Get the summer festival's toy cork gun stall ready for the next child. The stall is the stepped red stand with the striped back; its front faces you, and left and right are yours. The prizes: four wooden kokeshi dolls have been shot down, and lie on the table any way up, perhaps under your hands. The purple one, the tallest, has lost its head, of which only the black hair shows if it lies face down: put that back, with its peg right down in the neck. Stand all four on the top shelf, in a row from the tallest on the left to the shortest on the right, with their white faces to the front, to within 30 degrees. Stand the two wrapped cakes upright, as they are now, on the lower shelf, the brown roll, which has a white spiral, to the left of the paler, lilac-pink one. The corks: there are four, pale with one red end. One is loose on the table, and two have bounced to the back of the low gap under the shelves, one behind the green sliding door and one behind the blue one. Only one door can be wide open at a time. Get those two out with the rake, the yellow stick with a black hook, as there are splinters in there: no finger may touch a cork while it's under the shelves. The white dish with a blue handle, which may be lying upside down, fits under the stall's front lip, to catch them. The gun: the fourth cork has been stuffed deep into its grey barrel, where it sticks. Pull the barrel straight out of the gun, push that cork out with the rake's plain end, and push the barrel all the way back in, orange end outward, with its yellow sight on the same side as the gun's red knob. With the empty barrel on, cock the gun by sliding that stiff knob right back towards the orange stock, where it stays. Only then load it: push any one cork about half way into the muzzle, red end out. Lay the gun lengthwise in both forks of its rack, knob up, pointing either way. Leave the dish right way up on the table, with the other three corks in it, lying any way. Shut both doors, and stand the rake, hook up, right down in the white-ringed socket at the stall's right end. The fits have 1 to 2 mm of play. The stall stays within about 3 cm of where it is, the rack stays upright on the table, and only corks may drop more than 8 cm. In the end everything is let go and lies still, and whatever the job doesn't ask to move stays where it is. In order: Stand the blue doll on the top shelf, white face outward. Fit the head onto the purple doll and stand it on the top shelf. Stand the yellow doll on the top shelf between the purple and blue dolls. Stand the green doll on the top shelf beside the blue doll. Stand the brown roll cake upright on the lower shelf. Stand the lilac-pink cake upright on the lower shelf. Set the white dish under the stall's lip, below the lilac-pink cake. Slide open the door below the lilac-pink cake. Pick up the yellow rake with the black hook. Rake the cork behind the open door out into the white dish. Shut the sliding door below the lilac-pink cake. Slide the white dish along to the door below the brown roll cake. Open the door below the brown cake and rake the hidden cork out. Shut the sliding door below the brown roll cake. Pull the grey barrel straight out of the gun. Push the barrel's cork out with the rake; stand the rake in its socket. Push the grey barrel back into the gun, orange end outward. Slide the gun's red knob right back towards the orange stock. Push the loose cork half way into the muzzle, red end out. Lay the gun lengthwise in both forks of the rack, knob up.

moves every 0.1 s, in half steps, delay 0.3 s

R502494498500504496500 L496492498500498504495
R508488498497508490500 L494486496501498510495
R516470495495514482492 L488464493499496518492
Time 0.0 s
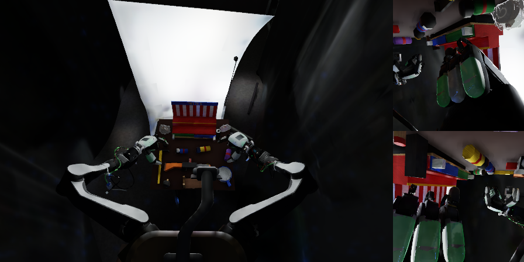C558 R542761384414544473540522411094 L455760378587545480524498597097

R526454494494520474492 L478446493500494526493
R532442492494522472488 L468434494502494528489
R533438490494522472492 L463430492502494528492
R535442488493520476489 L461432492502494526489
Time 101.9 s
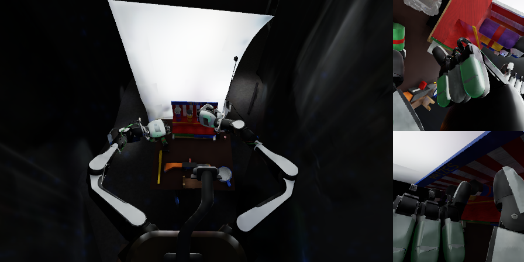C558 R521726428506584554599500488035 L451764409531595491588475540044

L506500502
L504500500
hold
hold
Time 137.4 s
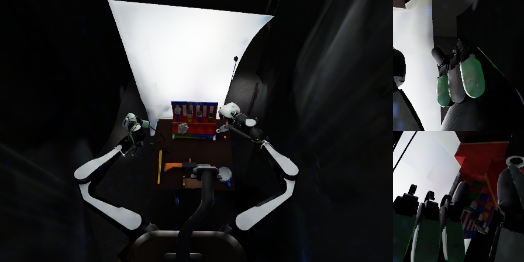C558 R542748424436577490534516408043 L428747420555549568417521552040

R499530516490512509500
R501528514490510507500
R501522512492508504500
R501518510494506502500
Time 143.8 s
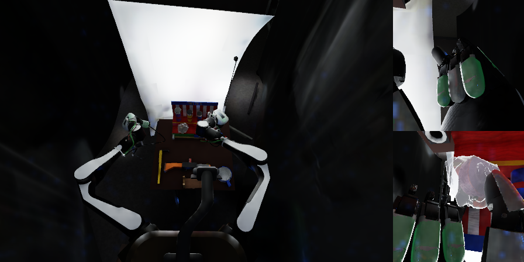C558 R521748422453559566419499442019 L428747420555549568417521552040

R482506499
R488506499498504498490
R488508499498506498490
R486508501498508498490
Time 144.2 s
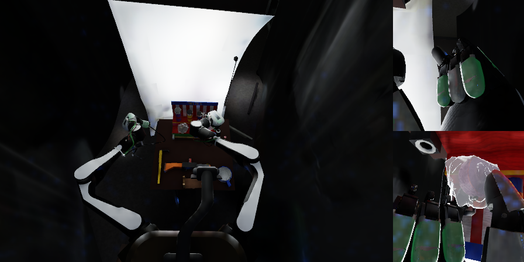C558 R517751422457561566416500446019 L428747420555549568417521552040

R482510499498506496490
R486506499
R490502499
hold
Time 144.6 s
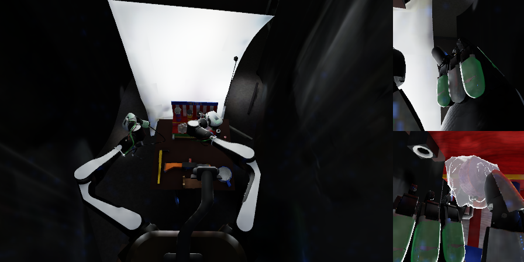C558 R516752422461563567414500449019 L428747420555549568417521552040

hold
hold
hold
hold
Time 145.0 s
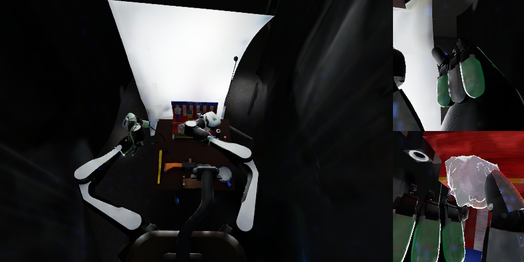C558 R514753421462564567413501450019 L428747420555549568417521552040

R500510500
R502518500
R502518500
R500516500
R500514500
R498516500
R500516500
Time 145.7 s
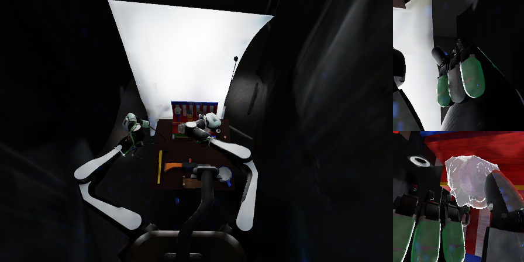C558 R515755421462564567413501450019 L428747420555549568417521552040

R500512500
R500510500
R500506500500500500517
R500502500500500500517
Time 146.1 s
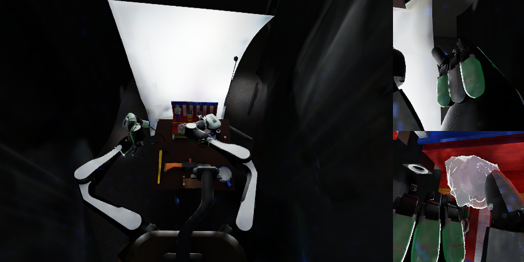C558 R515758421462564567413501450019 L428747420555549568417521552040

R498500500502500502514
R498500500500500502509
R500500500500500500507
R500500500500500500506
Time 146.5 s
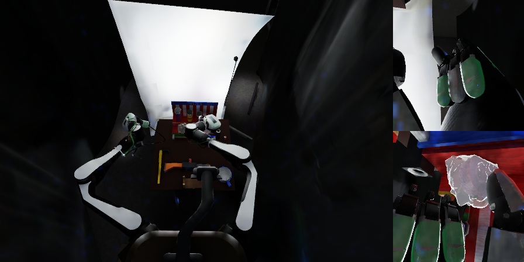C558 R515759421462564567413501451023 L428747420555549568417521552040

R500500500500500500505
R500500500500500500505
R500480500 L510498493500506502500
R500460500 L519496487500510504500
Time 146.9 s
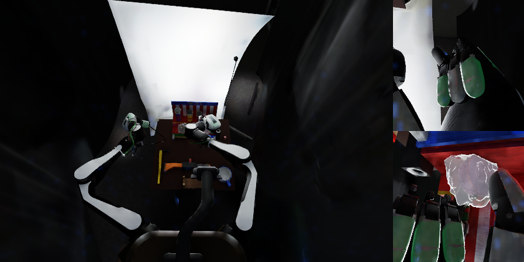C558 R515759421462564567413501451027 L428747420555549568417521552040

R508438498500494500500 L540494474502522506500
R516426495502488498500 L558492462505530510500
R524446497502492498500 L544494469502522508500
R540462492502486498500 L544496467502522508500
R547468485500476494500 L552494463505528510500
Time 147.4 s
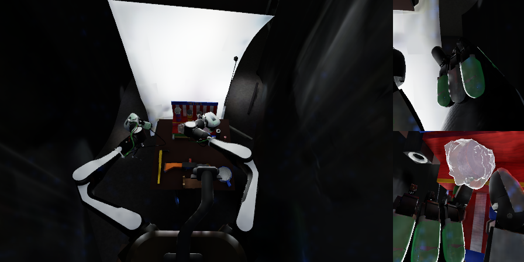C558 R513752420460565565416501446027 L433746417559550563422517560040

R547474485500480494500 L544496465504524508500
R553472489500482496500 L550496463504526508500
R555466485500476494500 L554496459505530512500
R545472487502480496500 L546498465503524510500
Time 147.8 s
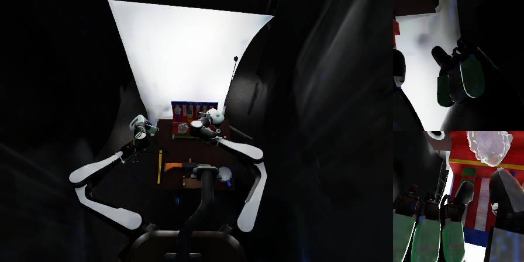C558 R518744418455567559423504436027 L442745411566553554432511573040

R549472487502480496500 L552500465502526508500
R553470483500474494500 L558498460505530510500
R545472487500480496500 L548498467504524508500
R551472487500482496500 L550500465502526508496
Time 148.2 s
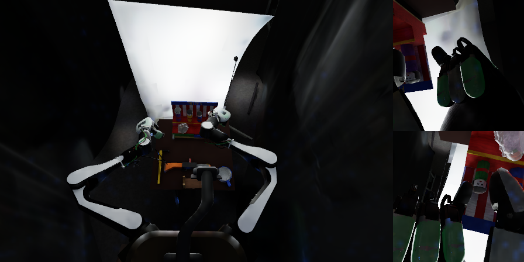C558 R526738415449569551435508425027 L452744404571556543445505583040

R553468483500476494500 L556502461505530512500
R543472485502480498500 L546502467505524510500
R545474485500482498500 L554504463502526508500
R547474483498478496500 L560504458503530510500
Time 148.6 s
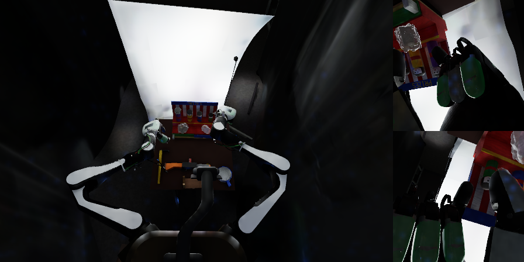C558 R533733412445573541449510414027 L461744398574560532461499592040

R537476488500484500500 L552502465502524508500
R532484492502490500500 L558504462502526508500
R524490493500492500500 L564506460505532510500
R514492493500494502500 L556506465502526508500
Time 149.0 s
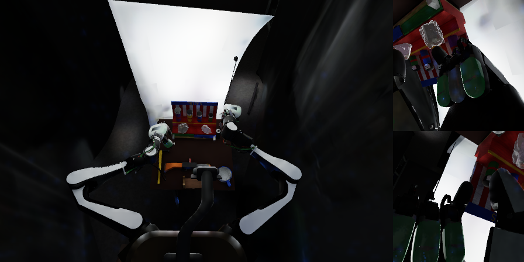C558 R540728410443576531464511407027 L469744392574564522477494597040

R508494496 L558508462502528508500
R504498498 L564508458505530510500
L556508463502526508500
L562508460502528508500
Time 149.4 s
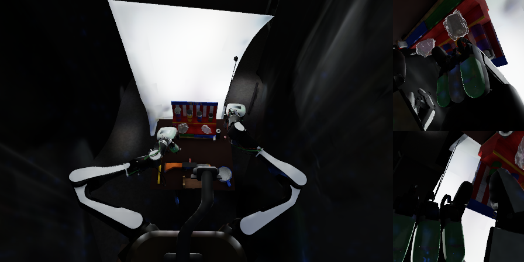C558 R544726409442576529469512406027 L478745385572569511494491599040

L564510458505532510500
L556508463502526506500
L562510460502528508500
L564512458505532510500
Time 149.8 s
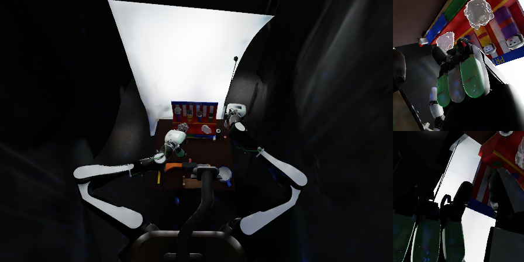C558 R544726409441576529469512406027 L488747379567574501512488599040

L560510462502526506500
L560512460502528508500
L565514456503530510500
L560512460500526506500
